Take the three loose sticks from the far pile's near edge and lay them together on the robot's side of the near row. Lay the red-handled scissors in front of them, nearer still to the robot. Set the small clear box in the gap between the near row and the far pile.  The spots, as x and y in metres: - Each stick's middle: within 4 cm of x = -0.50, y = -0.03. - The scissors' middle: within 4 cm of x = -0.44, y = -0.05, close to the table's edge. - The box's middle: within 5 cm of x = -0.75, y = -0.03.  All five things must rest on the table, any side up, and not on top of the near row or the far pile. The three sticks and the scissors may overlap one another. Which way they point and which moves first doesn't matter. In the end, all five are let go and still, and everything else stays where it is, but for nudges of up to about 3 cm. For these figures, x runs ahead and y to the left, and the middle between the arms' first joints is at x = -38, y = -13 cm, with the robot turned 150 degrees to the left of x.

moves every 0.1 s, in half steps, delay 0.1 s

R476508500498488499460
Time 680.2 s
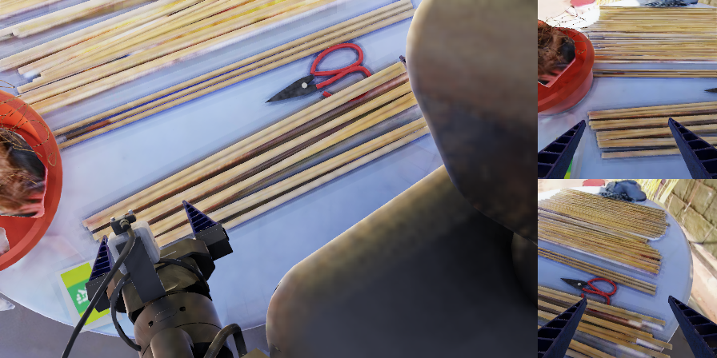C579 R555704337444557560572498569104e636642251 L466706276466557575591500542103e519644169

R452514498495476496460
R415524498493460493460
R390530499493446490479
R376532501494440488491
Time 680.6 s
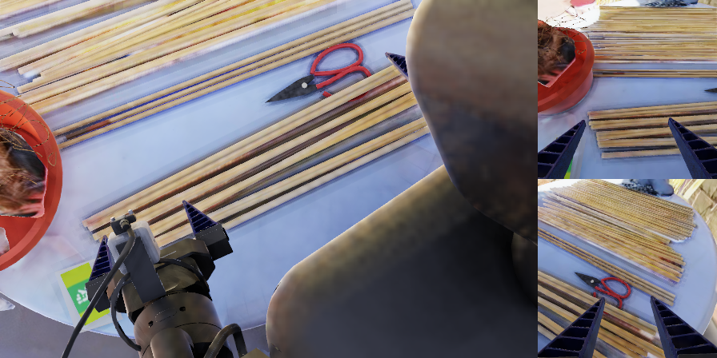C579 R543708336435562544556500583055e638649268 L466706276466557575591500542103e519644169

R376534501496440485500
R374534500498440486500
R376536501498440486500
R379538504500440483500
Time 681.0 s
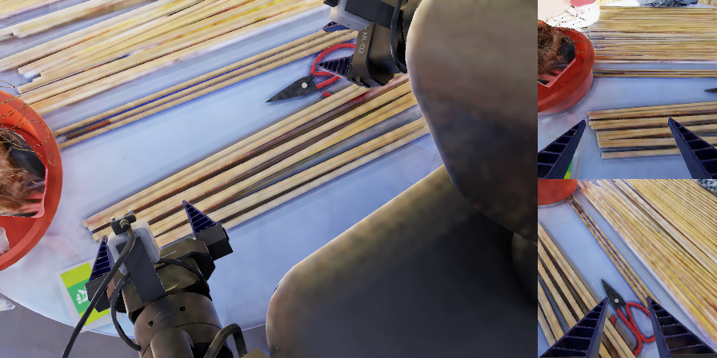C579 R517716335429570511515500599050e626658305 L466706276466557575591500542103e519644169

R379538506502440484500
R394546503502448487500
R416556501502456487500
R451554496503470490500
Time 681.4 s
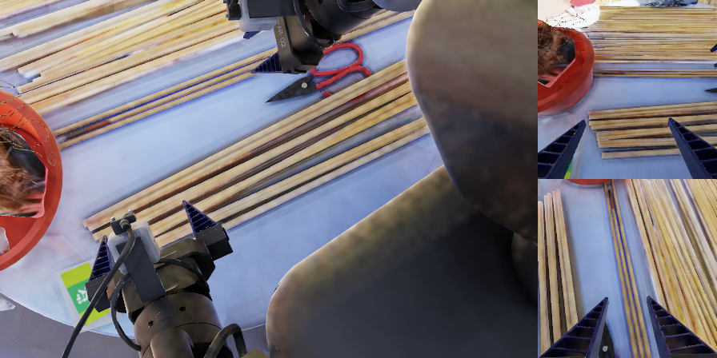C579 R494724335438576483474500597050e600657327 L466706276466557575591500542103e519644169

R473542500502484494500
R494526498500494497500
R496506499
hold
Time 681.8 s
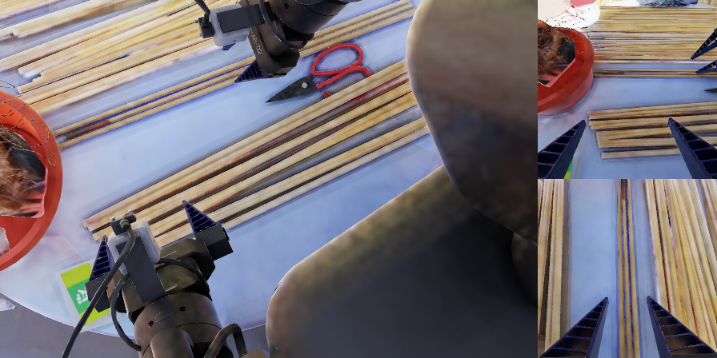C579 R489731334443579477463500593050e588656329 L466706276466557575591500542103e519644169

hold
R499504502
R498508503
R496510505500498500500
R498506503
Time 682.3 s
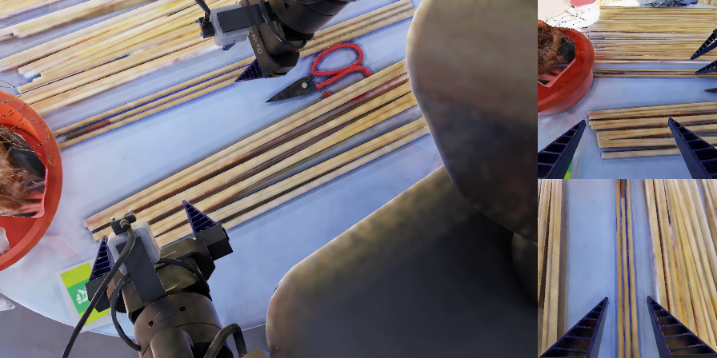C579 R489732335443579477463500593050e587656328 L466706276466557575591500542103e519644169

R498506503
R497508500
R497510500
R499508502
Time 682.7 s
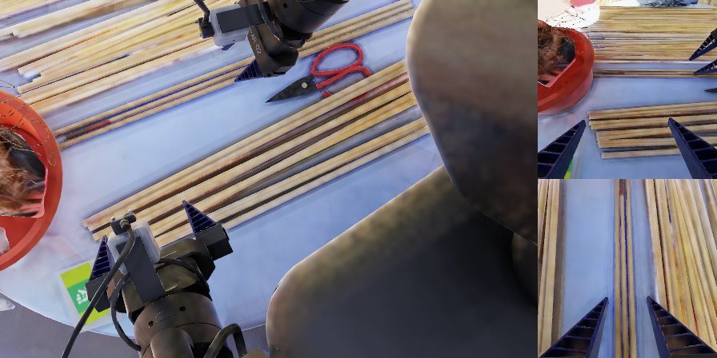C579 R488734335443579477462500593050e586656328 L466706276466557575591500542103e519644169

R500508500e496492509
R498510499e496492509
R502514501
R502510501
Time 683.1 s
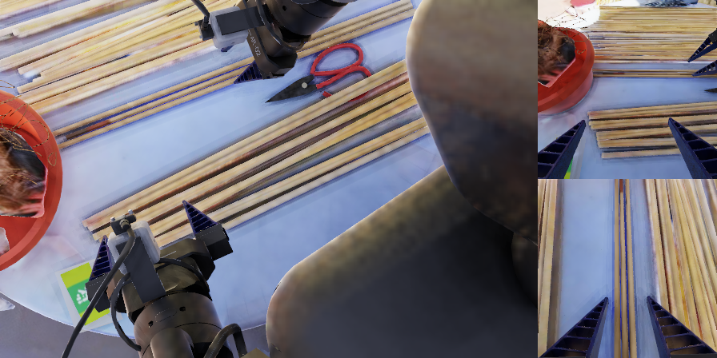C579 R488736335443579477463500593050e585655329 L466706276466557575591500542103e519644169

R498508499
R498510499
R498512499
R500508500
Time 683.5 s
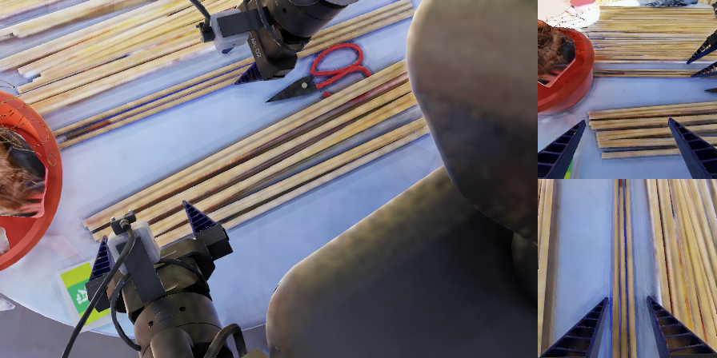C579 R488738335443579477462500593050e584655329 L466706276466557575591500542103e519644169

R498508499e496492509
R498510499e496492509
R503514502
R503510502
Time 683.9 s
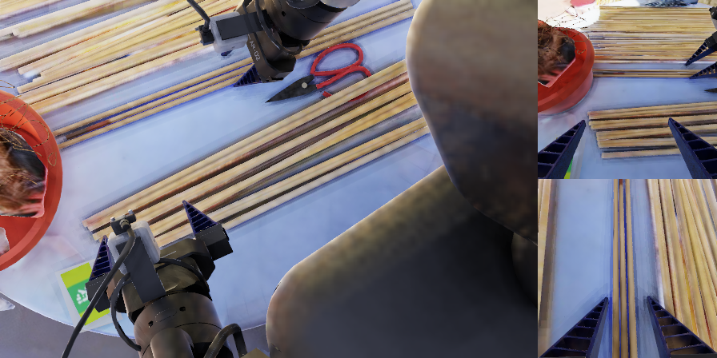C579 R488740335443579477462500593050e584655329 L466706276466557575591500542103e519644169

R498508499
R498510499
R500500500
R500500500
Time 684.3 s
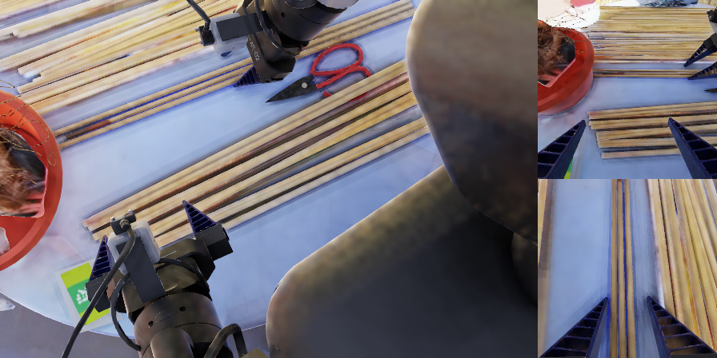C579 R488741335442578477463500593050e583655329 L466706276466557575591500542103e519644169

hold
hold
hold
hold
R500500500500500500460
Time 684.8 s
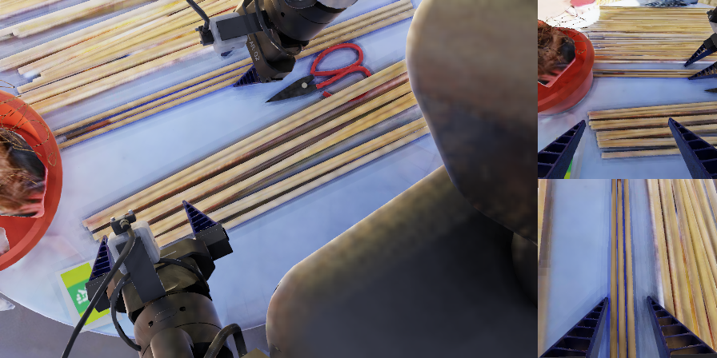C579 R488741335443579477463500593050e583655329 L466706276466557575591500542103e519644169

R500500500500500500460
R500500500500500500463
R500500500500500500476
R500500500500500500476
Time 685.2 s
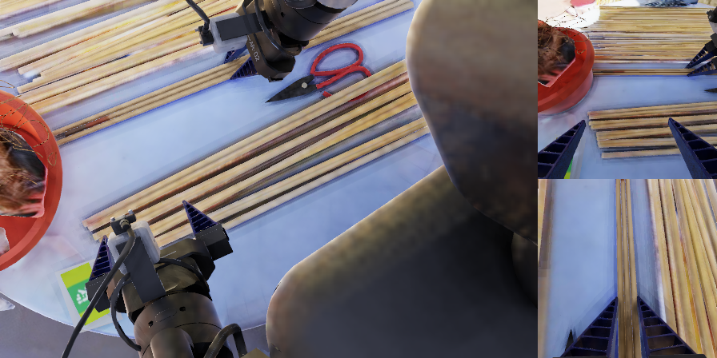C579 R488741335443579477463500593025e583655329 L466706276466557575591500542103e519644169

R500500500500500500476
R520500507
R538498515
R560498523
R569496528
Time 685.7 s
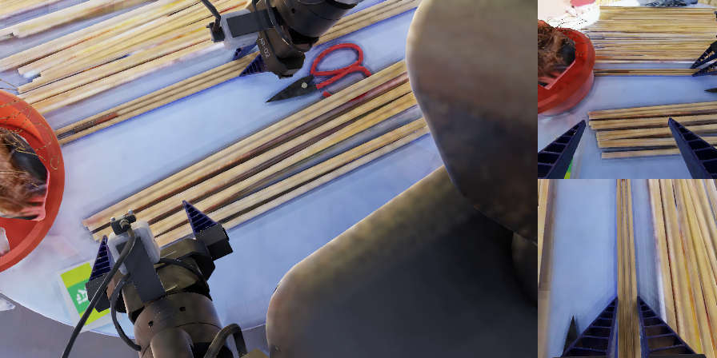C579 R493740337443579477462500593025e587655330 L466706276466557575591500542103e519644169

R555496523
R537496514
R514496505e515490511
R505498504e506490509
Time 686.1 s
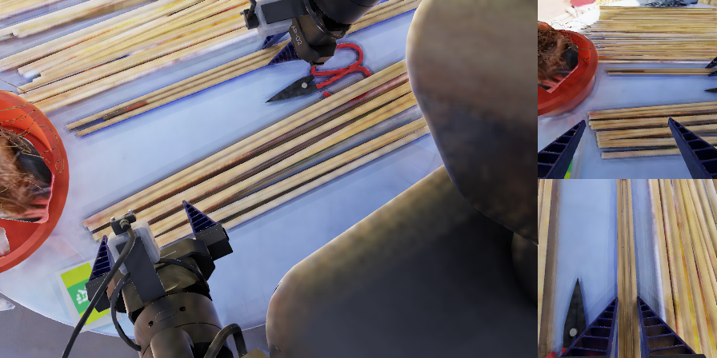C579 R502740341443579477462500593025e595653331 L466706276466557575591500542103e519644169

hold
hold
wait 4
R507474490
R514450481
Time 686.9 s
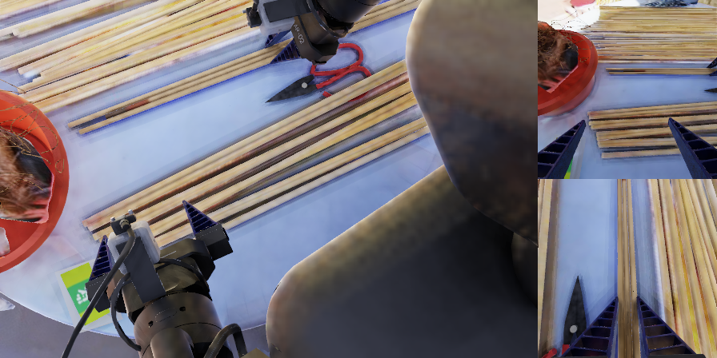C579 R503739341443579477463500593024e597652333 L466706276466557575591500542103e519644169

R535448439502496501490
R552456402500494500490
R563478373497492500490
R563492368499492502490
